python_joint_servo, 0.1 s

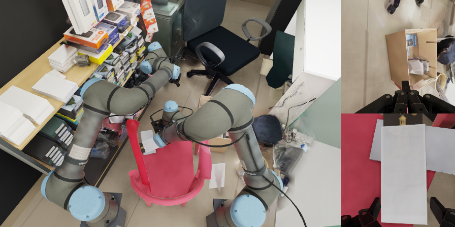R joints -44 -132 -109 -31 101 -71, 454 48 277, -16 14 -98, 89 44 -8, 87. L joints 68 -32 49 -111 -122 -10, 783 -29 453, -13 -53 -84, -20 -81 55, 0. Camera -112 6 1399, 57 0 -82, 5 -100 3
right.servo_j([-0.771, -2.300, -1.899, -0.542, 1.768, -1.232])
right.gripper.move(0.087)
left.servo_j([1.178, -0.554, 0.862, -1.942, -2.136, -0.166])
left.gripper.move(0.000)

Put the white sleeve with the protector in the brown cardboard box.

right.servo_j([-0.766, -2.297, -1.919, -0.516, 1.765, -1.221])
